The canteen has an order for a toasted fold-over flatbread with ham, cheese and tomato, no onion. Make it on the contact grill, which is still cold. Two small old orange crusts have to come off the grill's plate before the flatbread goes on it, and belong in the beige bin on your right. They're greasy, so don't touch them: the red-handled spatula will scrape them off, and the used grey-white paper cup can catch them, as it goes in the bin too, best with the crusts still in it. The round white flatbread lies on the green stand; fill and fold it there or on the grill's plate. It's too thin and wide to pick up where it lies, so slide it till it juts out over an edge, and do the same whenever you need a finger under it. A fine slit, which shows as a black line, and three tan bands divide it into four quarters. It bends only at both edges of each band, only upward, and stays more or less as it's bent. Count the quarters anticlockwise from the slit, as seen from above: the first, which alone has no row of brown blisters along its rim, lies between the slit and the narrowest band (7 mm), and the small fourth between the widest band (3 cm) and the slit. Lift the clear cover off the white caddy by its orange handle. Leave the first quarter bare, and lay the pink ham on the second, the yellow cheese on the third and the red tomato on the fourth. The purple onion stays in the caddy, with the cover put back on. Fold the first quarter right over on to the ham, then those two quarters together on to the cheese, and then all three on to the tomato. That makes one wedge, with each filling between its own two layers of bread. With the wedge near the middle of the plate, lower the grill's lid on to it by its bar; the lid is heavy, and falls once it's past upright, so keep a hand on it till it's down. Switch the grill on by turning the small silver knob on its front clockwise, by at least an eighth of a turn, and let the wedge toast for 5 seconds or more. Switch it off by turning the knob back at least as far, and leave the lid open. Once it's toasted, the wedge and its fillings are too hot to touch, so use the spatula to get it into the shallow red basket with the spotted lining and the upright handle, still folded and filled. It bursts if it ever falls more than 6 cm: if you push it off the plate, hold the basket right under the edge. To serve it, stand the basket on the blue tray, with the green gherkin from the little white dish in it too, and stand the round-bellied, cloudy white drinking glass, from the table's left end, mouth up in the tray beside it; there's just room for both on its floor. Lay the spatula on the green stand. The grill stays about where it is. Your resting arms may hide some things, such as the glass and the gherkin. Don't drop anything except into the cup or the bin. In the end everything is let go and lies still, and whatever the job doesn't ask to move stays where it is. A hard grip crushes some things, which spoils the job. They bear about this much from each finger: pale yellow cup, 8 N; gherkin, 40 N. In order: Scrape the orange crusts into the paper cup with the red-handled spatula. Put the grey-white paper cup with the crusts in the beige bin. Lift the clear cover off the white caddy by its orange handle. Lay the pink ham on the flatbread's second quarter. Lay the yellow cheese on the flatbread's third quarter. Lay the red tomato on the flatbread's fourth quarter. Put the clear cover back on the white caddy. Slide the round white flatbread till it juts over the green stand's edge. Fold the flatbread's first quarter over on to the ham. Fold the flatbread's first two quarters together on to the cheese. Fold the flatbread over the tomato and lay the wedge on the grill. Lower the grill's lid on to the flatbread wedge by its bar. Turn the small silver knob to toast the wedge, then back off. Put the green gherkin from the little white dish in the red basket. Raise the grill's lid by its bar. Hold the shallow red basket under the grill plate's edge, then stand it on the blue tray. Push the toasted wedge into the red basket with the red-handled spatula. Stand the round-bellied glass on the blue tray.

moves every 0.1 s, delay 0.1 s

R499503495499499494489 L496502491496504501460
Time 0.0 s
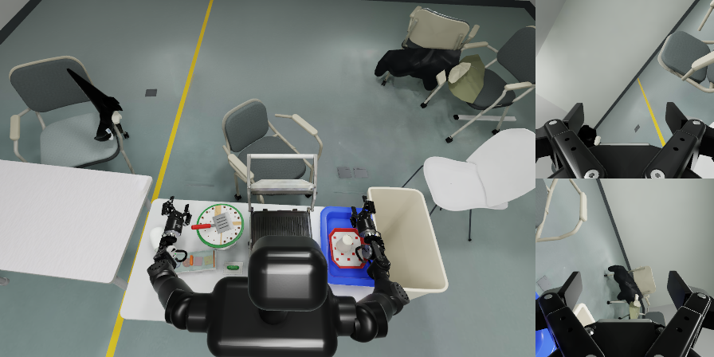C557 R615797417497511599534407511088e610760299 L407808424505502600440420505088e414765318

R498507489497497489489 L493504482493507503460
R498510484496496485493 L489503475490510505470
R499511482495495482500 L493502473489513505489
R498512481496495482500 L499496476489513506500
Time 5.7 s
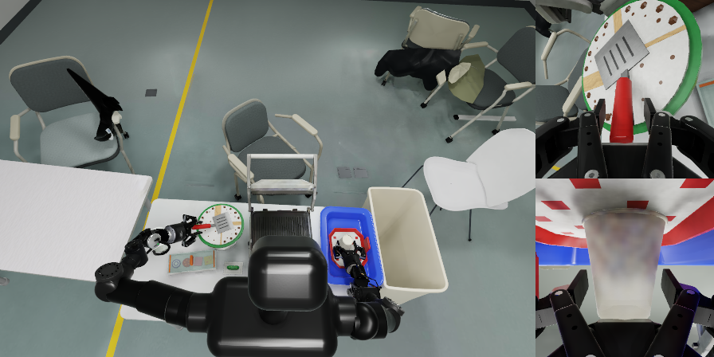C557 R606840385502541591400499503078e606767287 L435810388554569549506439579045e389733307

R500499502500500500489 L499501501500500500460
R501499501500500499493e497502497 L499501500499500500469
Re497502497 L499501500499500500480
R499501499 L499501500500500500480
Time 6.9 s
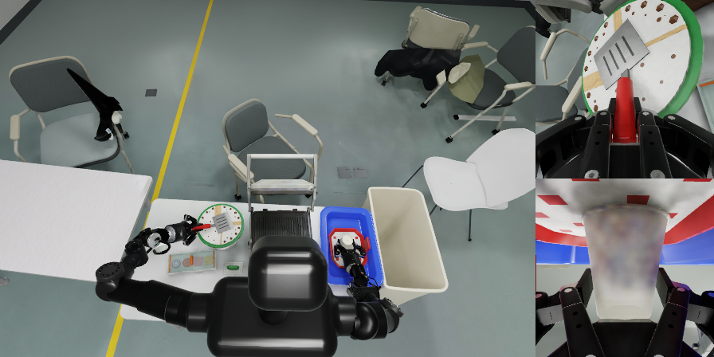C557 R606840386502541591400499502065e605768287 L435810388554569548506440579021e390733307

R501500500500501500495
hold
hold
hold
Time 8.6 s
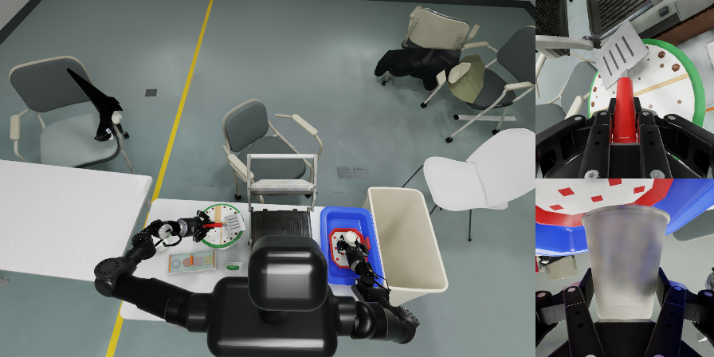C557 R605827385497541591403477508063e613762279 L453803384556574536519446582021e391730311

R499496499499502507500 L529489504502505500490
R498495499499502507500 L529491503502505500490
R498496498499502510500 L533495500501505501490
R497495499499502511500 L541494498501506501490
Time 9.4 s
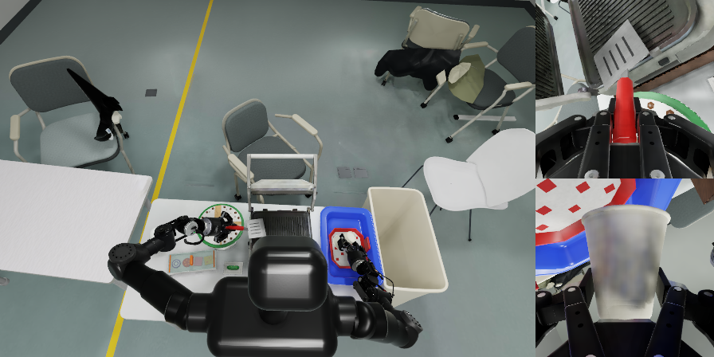C557 R603825384492543590414452515063e614761276 L477800384558575532530444578021e397731323

R499497499499502507500 L530494499502504501490
R498497499499502507500 L529492496501505502490
R497497499499502510500 L533490496500506503490e517489523
R496497499499502511500 L540487495501507503490e522485527
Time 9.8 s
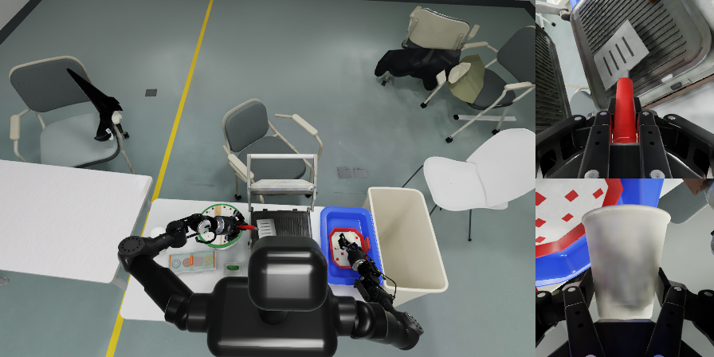C557 R602823383489543590421441519063e614761275 L489799381556578528537447576021e403731330

R498499499499502507500 L530484501503505502490
R497498498498502509500 L530486498501505502490
R495497498497503513500 L532490494499506505490
R496496499498503511500 L532489494500506504490e527481522
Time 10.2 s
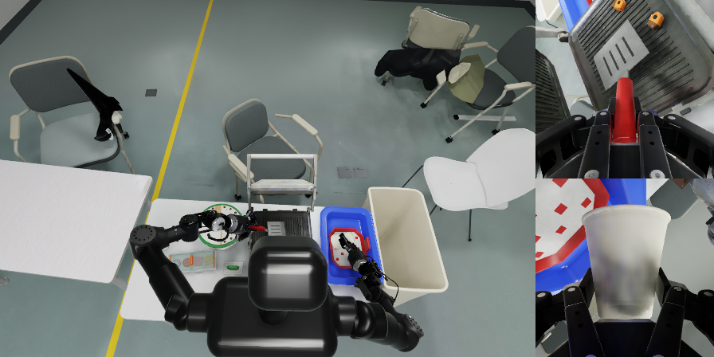C557 R601823382486544589432431524063e614761274 L500795380553581525545448573021e411727338

R495496498498503512500 L520505497501503502490e519486514
R494497497497504516500 L510516505503501500490
R494497497497504518500 L504513502
R494496497497504518500 L502503499
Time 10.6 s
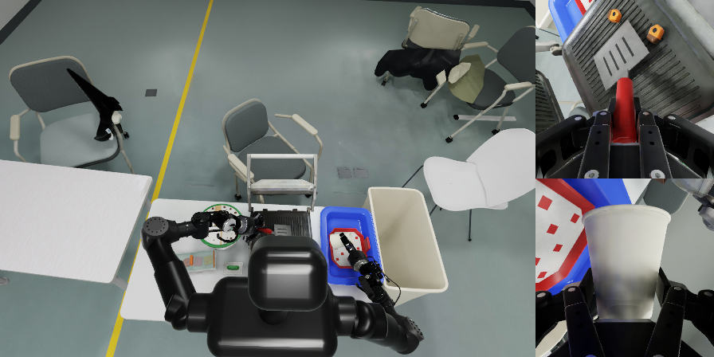C557 R599822381481543588451418530063e613762272 L505800379552582524548449572021e417725343

R495497497496504517500 L502497501e503490502
R495497497496504517500 L502497501e503488503
R495498497496504517500 L502496502
R494499497496504518500 L502496502
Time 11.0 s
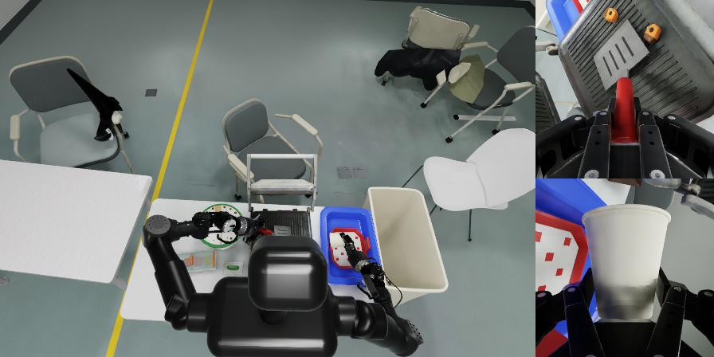C557 R596821380475542587476410536063e612762271 L505799379552582524548448571021e418723343

R495499497495504518500
R495499496495504517500
R495499496496504517500 Le504490502
R495500496496504517500 Le504489502
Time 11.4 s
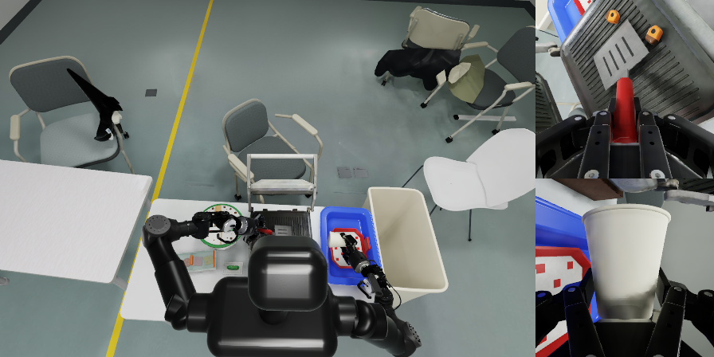C557 R594820379469539587503409542063e611763270 L505800379552582523548449572021e418723343

R495501497495504517500 L502496502
R495501496495503518500
R494500496495503518500e500500502
R495500497495503517500
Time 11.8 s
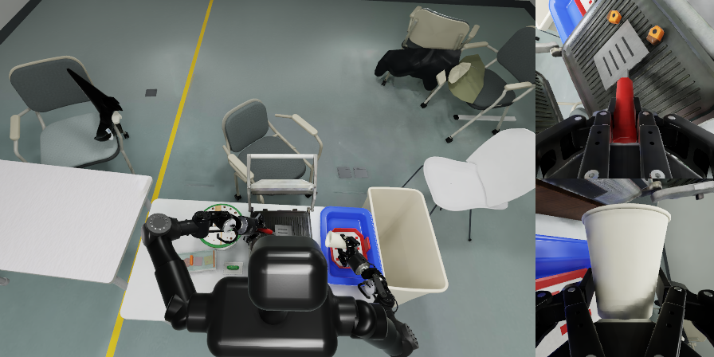C557 R591820377464535586530417547063e609764270 L505799379552582524548448571021e419721344

R494500497495502516500
R494500498495503517500
R492501498495502517500 Le504493502
R492502498495502517500 Le504492502
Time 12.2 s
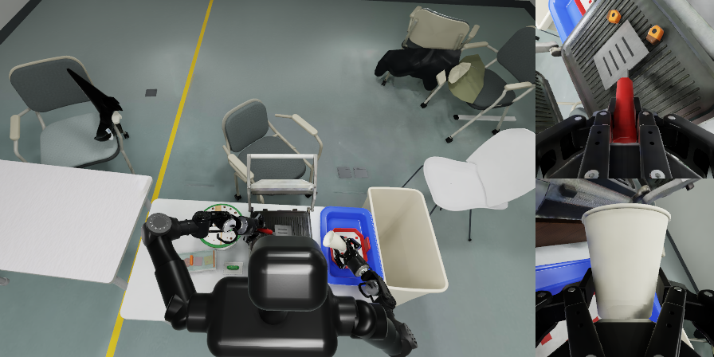C557 R589821375458532585552431551063e608765270 L505800379552582524548449572021e419720344

R492502498495502517500 L501498502
R491503497494502517500
R489506498494501517500 L499502500
R487508498493501516500
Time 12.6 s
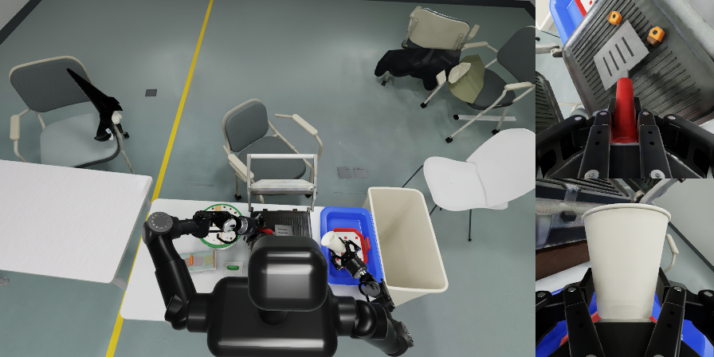C557 R585823374453527584569451553063e606767272 L506799379552582524548448571021e420719344

R487512500495500509500
R489513501498500503500
R490510501500500502500
R494504501
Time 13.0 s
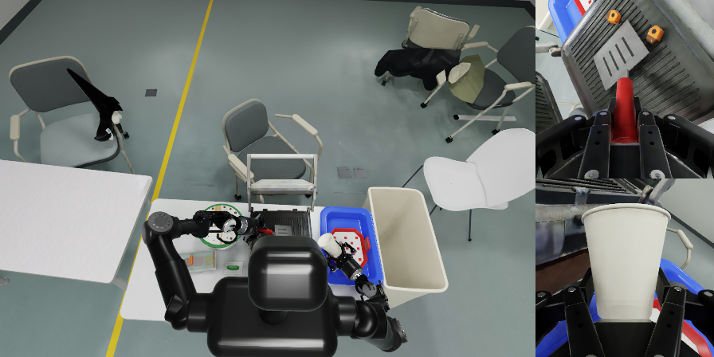C557 R581828373452526584574460555063e603769275 L505799379552582524548449571021e420719344

R496504502
R496505502
R495505502 Le502495501
R495504502 Le503494501
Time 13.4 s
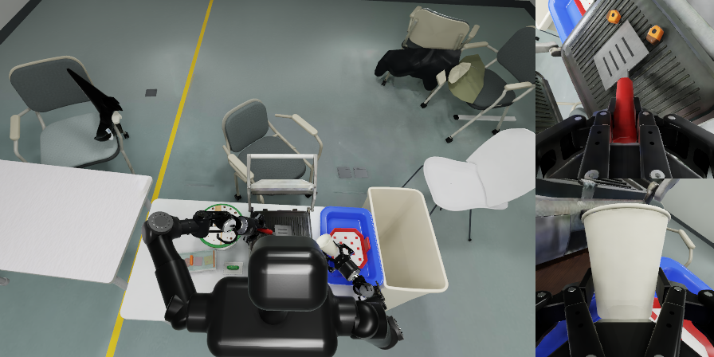C557 R579830373452526584574461555063e602770276 L505800379552582524548449572021e420718344

R496503502 L501498501
R496503501
R496503502
R497502502
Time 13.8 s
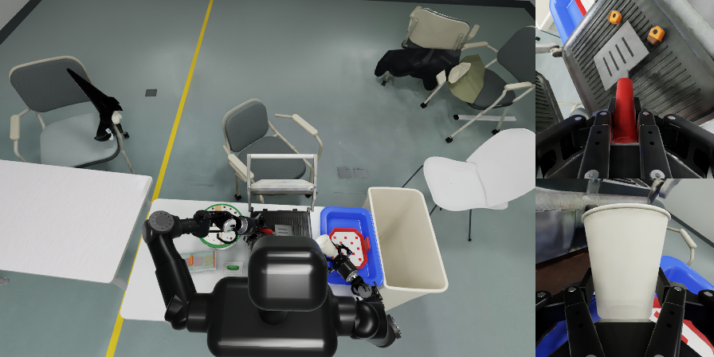C557 R578832373452526584574461555063e600771278 L506799379553582524548448571021e421717344

R498500502
R499499501
R499498501
R499498502
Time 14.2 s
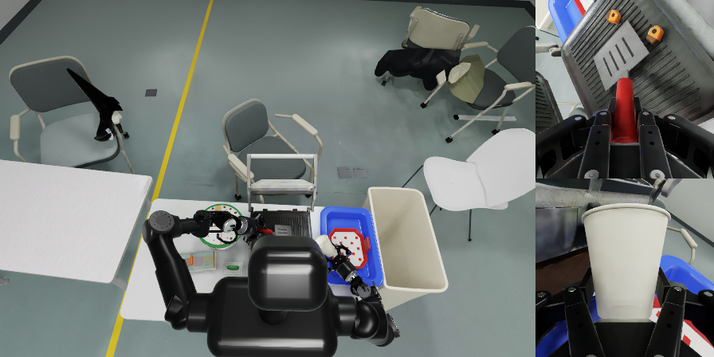C557 R578832373452526584574461555063e600771278 L506799379552582524548449571021e421717344

hold
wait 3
L501500499499502500490
L501499498498503500490
L513500499
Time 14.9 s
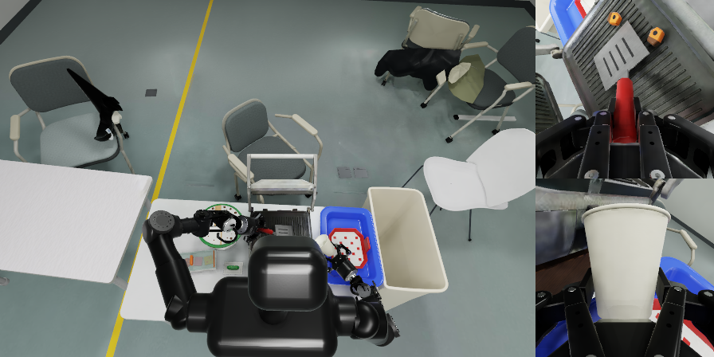C557 R578832374452525584574460555063e600771278 L506799379553582522549449571021e423717345

L528500500
L537500498
L538501498
L523500498
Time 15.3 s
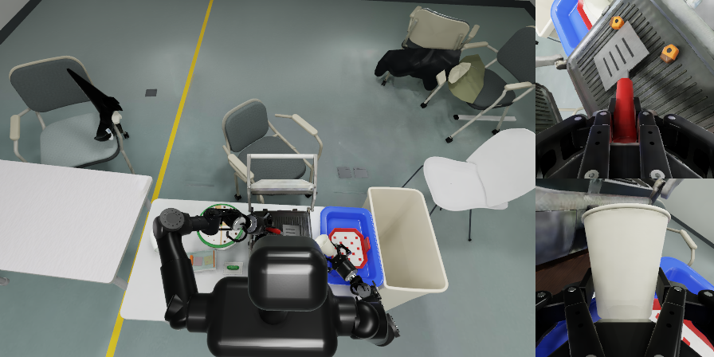C557 R578832374452525584574460555063e600771278 L518799380553582522549449571021e430719348

L523500497
L530501499
L524500497
L521501496
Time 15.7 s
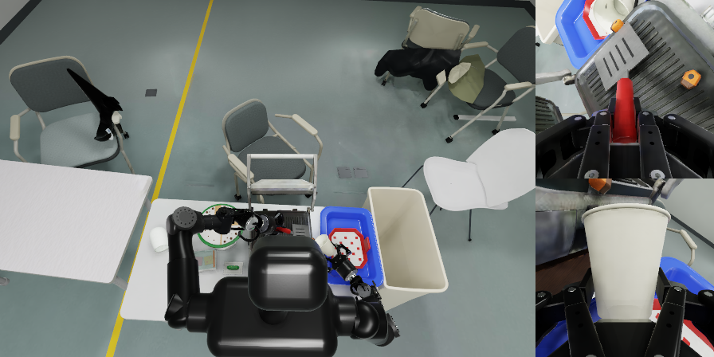C557 R578832374452525584574460555063e600771278 L528799379553582522549449571021e439720350

L525501500
L516491497
L499483496
L490480499
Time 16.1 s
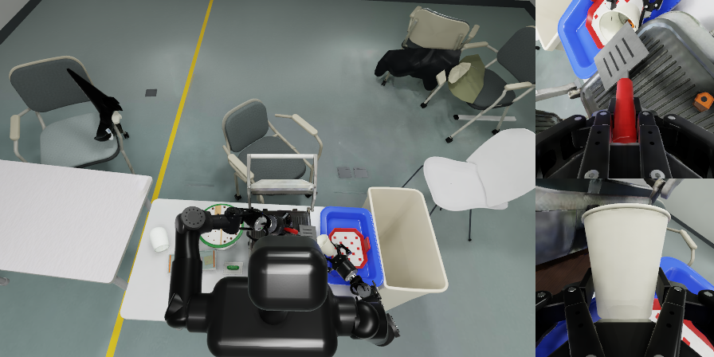C557 R578832374452526584574460555063e600771278 L533796379553582521550450571021e443719351

L489481501e490480497
L479489494500499500490e482482495
L470494490
L477499493
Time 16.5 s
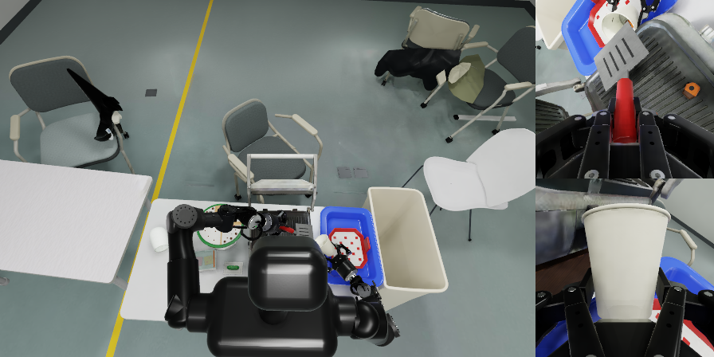C557 R578832374452526584574460555063e600771278 L525791376553582521549450571021e436713349

R500500493 L477498495500498500490
R500500485 L471499490500497499490
R501502481 L467499488
R501502489 L466499489500498500490
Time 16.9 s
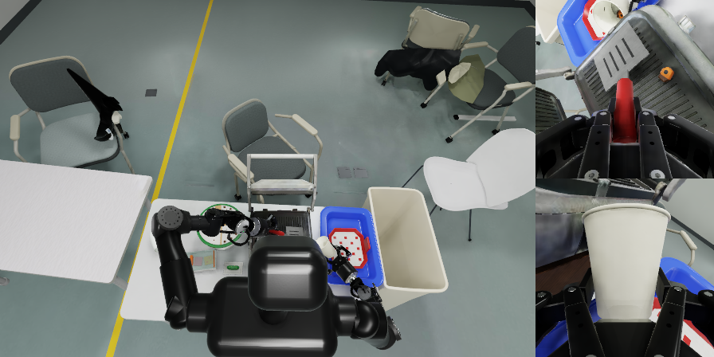C557 R577832370451525584574460555063e600771275 L514791372553582523547450572021e426711346

R501501496 L466499488500497500490
L468499489
L467499489500498500490
R501501498 L466499488500497500490
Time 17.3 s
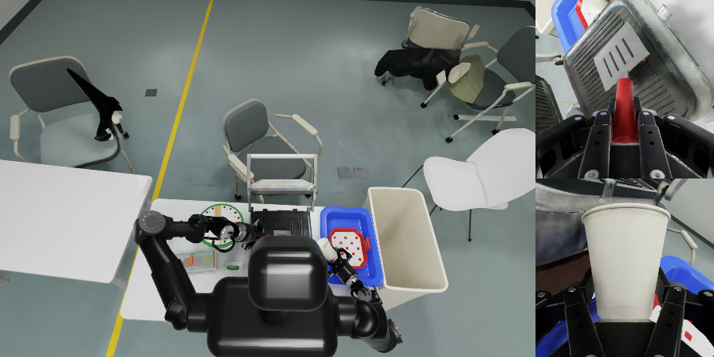C557 R577832369451525584574460555063e601771274 L501791367552582524545450574021e414710339

R501501498 L468498488
L482498494
L485502496
L484505492500499500490
